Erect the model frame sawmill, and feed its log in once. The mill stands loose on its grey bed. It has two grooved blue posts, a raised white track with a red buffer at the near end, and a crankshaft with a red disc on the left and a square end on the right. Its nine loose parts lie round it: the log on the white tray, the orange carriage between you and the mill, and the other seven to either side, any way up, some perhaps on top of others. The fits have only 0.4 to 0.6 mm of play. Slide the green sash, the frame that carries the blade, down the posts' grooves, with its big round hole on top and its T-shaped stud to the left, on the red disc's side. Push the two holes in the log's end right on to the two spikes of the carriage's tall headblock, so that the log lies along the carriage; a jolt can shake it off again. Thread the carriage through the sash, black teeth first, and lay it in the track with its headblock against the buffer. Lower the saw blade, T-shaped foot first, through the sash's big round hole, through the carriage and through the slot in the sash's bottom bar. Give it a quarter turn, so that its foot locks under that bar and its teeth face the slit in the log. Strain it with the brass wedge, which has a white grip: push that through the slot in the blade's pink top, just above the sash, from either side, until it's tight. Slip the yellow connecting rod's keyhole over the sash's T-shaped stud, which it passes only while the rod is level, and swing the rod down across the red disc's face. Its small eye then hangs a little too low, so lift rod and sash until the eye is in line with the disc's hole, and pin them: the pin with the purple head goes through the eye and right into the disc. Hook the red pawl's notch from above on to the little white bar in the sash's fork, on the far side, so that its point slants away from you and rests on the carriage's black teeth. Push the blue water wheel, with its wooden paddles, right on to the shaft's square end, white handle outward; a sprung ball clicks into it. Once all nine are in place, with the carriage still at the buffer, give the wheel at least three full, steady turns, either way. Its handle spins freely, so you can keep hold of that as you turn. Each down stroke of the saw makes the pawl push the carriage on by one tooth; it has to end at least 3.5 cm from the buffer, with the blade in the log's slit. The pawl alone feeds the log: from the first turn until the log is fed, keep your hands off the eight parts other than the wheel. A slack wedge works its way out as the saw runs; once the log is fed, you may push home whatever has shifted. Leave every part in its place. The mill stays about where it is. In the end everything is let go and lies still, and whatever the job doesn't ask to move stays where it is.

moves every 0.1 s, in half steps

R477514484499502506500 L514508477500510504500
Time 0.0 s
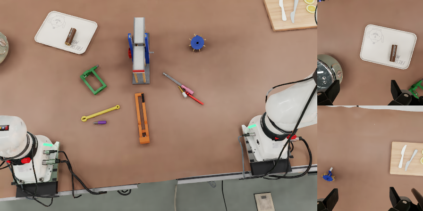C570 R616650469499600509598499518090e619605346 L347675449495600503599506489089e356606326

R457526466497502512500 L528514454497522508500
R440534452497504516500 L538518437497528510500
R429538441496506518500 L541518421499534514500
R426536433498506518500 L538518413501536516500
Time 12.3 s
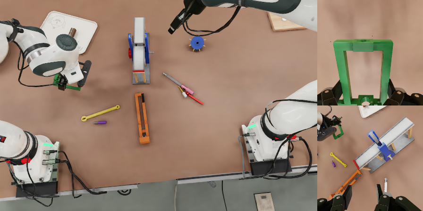C570 R511686395451587490548536580048e617599312 L384753372463593501486495401076e367600307

R424488495525450494500 L434468430497442506490
R422488495527450494500 L440470426495442506490
R420488495527448494500 L444470425495442506490
R418490495525448494500 L453472423494442503490
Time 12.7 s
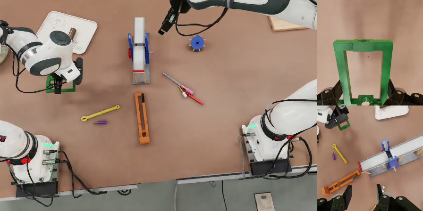C570 R502683394455589490530525592048e614599316 L378751366461592490510494401076e365599304

R416490495525448494500 L459474424494442503490
R414490494525450494500 L465474423494442503490
R412490494527450494500 L471476423494442503490
R412490494527450494500 L479476422492444503490
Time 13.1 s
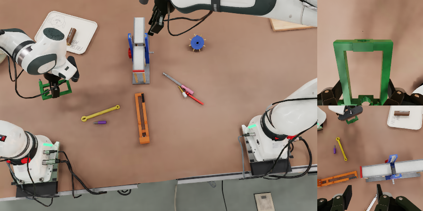C570 R489681392460591492503511599048e608600322 L373749357464590476541492409076e364599300

R410490494525448494500 L485476422490444501490
R410492494525448494500 L493476423490442501490
R408492496525450494500 L499478426490442501490
R406494496525450494500 L506478428488442501490
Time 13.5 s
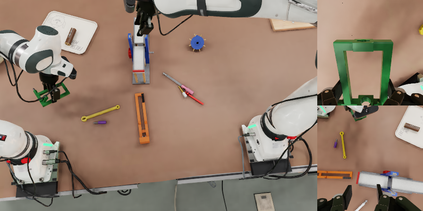C570 R478679390464593494479498598048e602602328 L372747349470588463564490424076e363598299

R406494494525450494500 L512476429488442499490
R404494493527448494500 L520476434486442499490
R404494493527448494500 L526474438484442499490
R404494493527450494500 L535472443484444497490
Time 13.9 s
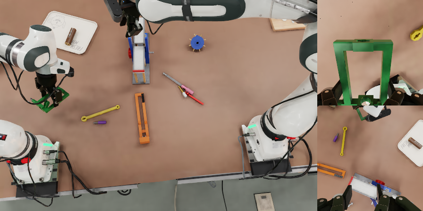C570 R466678388468595499455486588048e594606334 L374746341481585451583487446076e363598299

R402496493525450494500 L543468448482444496490
R402498495525450494500 L550466456480444496490
R402500495525450494500 L556464463480444496490
R402502497525450494500 L563464469478444494490
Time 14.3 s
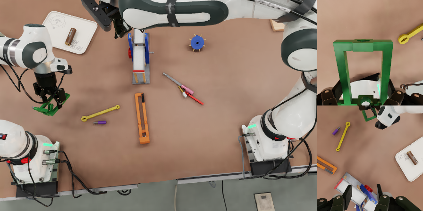C570 R455678387471596504434477572048e585611338 L380744336494581441594485470076e362598300

R404506497525450494500 L569464474476444494490
R408512498527450494500 L574464481475444492490
R414518498527450494500 L577464487473444492490
R426536501520460496500 L583462497471446489490
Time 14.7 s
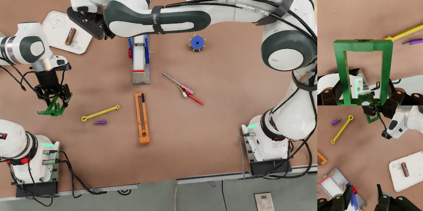C570 R444680386473596510418472550048e577617342 L389740334511575435599483498076e362599301

R437552504514470497500 L586460504469446489490
R457542508508482499500 L589456514469448487490
R469524507506490503500 L592452522467448487490
R475504506504494504500 L593448532467448485490
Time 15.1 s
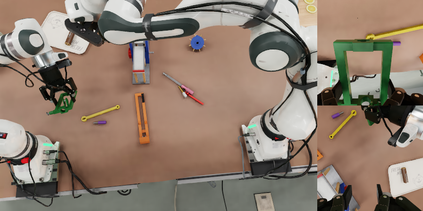C570 R440687387475596511414473542048e572621343 L398736335528568432596483522076e362599306

R480490502504496504500 L595444541465448483490
R482488500504496504500 L592442548466450481490
R482490500504496504500 L591440556466452481490
R484496499 L570452546473464484490
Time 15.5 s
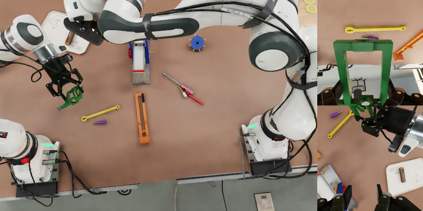C570 R439686387474596512413472541048e572622344 L409730341547556432587484547076e362601312

R486500497 L568450552476466482490
R490504499 L569446558474466482490
R494504501 L565446554478468482490
L563442564476468480490
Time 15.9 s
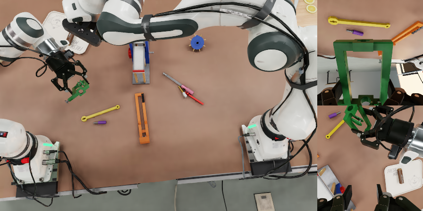C570 R437686387473596512413470540048e571622344 L418725349560546435577487562076e362603319

L564440570476468478490
L560440570476470478490
R502498498 L555440579476470478490
L555438585476470476490
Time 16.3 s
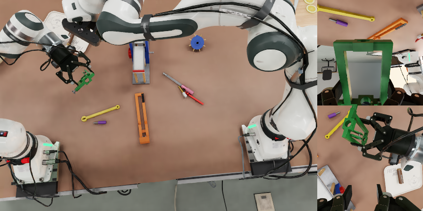C570 R437686387473595512413470540048e571623344 L424720357570537439569490572076e362604324

L552438587476470476490
L548436593476470474490
R504500500 L546436596476470474490
R504500500 L542436596476472474490
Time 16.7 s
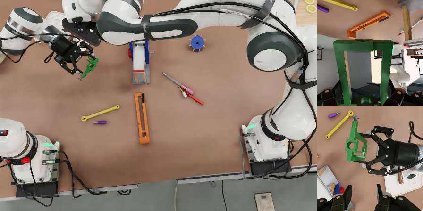C570 R437686387473595512413470540048e571623344 L430714370581524446556495583076e361608331

R504500500 L531446577482478478490
R504500500 L526450569486482479490
R504500500 L523452562488484479490
R504500500 L521450560490484479490
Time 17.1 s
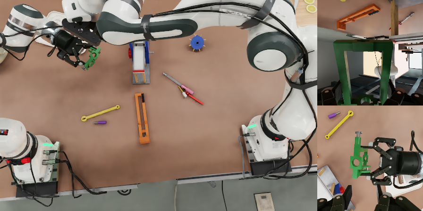C570 R437686387473595512413470540048e571623344 L433711379586517451550499587076e361611336

R504500500 L519452556490486481490
R504500500 L516454550492486481490
R504500500 L514456543493488483490
R504500500 L515458537495488484490
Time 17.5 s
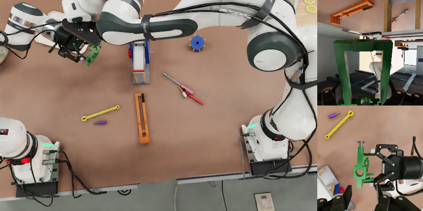C570 R437686387473595512413470540048e571623344 L434709383588512454547501589076e360612338

R504500500 L513458535495490484490
R504500500 L513458535495490484490
R504500500 L513458537495490484490
L511460531497490484490
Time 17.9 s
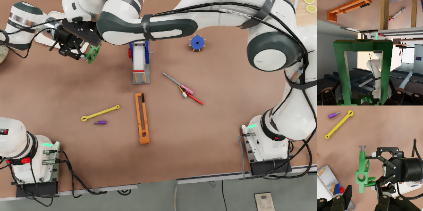C570 R437686387473595512413470540048e571623344 L434708386589510455545502589076e360613339

L510464527497492486490
L510464521499492486490
L510464519499492486490
L511464517499494486490
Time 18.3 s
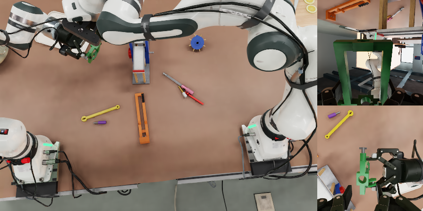C570 R437686387473595512413470540048e571622344 L435708387589509456544502590076e360613340

L509464517499494486490
L507472515501496490490
L505482510501496492490
L504492504
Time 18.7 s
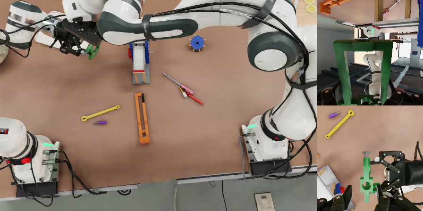C570 R437686387473595512413470540048e571622344 L435704389591504458542501591076e360614340

L504498498
L502502496
L502502496
hold
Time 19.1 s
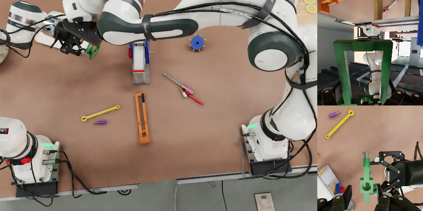C570 R438686387473596512413470540048e571622344 L436703389591504458542501591076e359614340

hold
hold
hold
R494518503
R487532509498504502500
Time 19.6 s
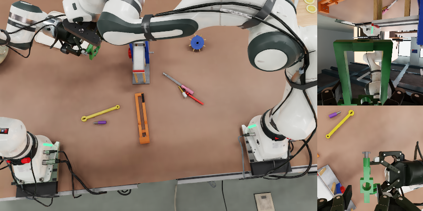C570 R438687387473596512413471540048e571622344 L436703389591503458542500591076e359614340

R487534509
R481538512
R479540512
R479532510
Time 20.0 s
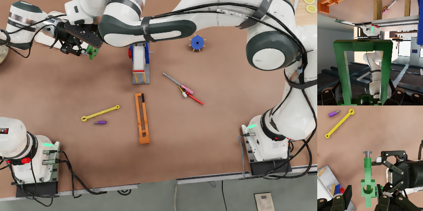C570 R437691388473596511413471541048e570623345 L436703389591503458542500591076e359614340

R479530510
R481526508
R481526510
R481526510
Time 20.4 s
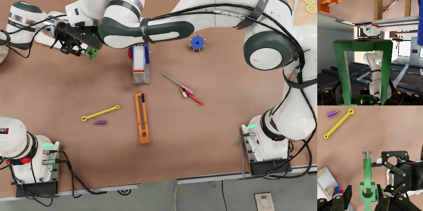C570 R436694388473596511413471541048e570624346 L436704389591503458542500591076e359614340

R481526510
R481528510
R481524508
R483518509
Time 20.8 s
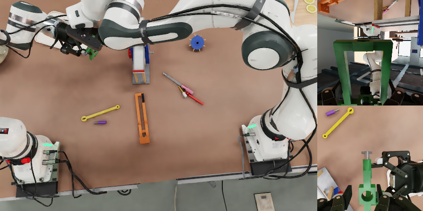C570 R436697388473596510413471541048e569625346 L436704389591503458542500591076e359614340

R483512509
R485508507
R485508507
R485508507
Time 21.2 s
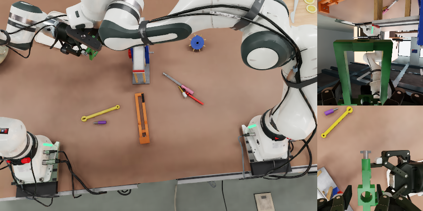C570 R435698389473596511414471541048e568626346 L436704389591503458542500591076e359614340

R488506503
R490502501
R492498501
R494494501
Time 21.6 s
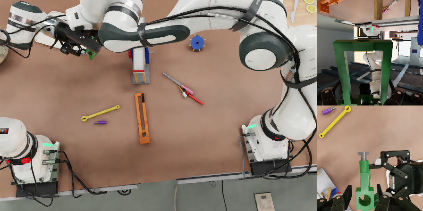C570 R434699389472595512414470542048e568627346 L436704389591503458542500591076e359614340

R496494502
hold
hold
hold
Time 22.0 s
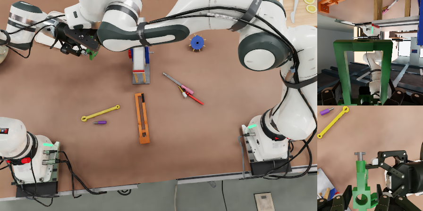C570 R433698390472595512415469542048e567627346 L436704389591503458542500591076e359614340

R504502498
R504502498
hold
hold
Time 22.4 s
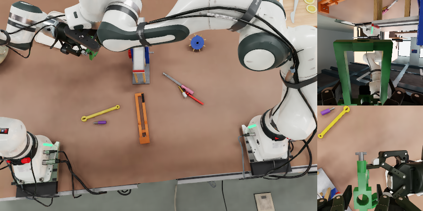C570 R434698389472595512414470542048e567627346 L436704389591504458542500591076e359614340

hold
R500500500500500500460
R500500500500500500460
R500500500500500500460
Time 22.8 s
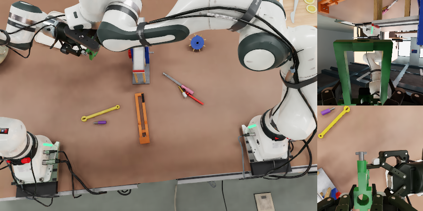C570 R434698389473595512414470542030e567627346 L436704389591504459542500591076e359614340

R500500500500500500469
R500500500500500500472
R500500500500500500472
R500500500500500500472
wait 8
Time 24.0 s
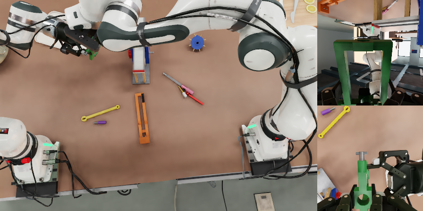C570 R434698389473595512414470542029e567627346 L436704389591504459541500591076e359613340

L500502500500500502514
L500502500500500502513
L500502500500500502513
L500502500500500502507
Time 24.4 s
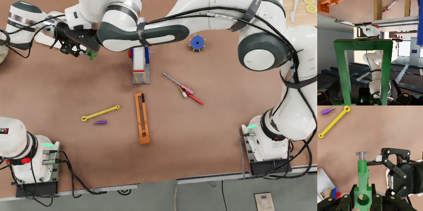C570 R434698389473595512414470542029e567627346 L436704389591504459541500591089e359613340

hold
hold
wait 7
R500470500 L475498510
R500440500 L452498522
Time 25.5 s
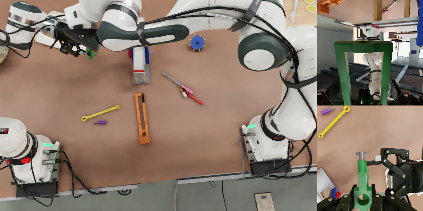C570 R434697390473595512414470542029e567627346 L435704389591504459541500591089e359613340

R506420501498510498490 L431496532504502500500
R510410503494518495490 L414492541508504501500
R527420510490532495490 L423474555520508502500
R540434520489542493490 L440460567532512503500
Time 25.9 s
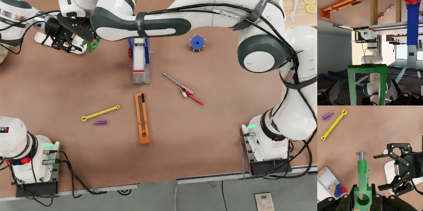C570 R436685391476596513419473551029e566627345 L426703396592509461539497592089e357613339

R551454531489546493490 L465448575540514506500
R559466537487546493490 L485440575546516506500
R548476526488534495490 L493452556536514505500
R550480525488534497490 L501456554538514505500
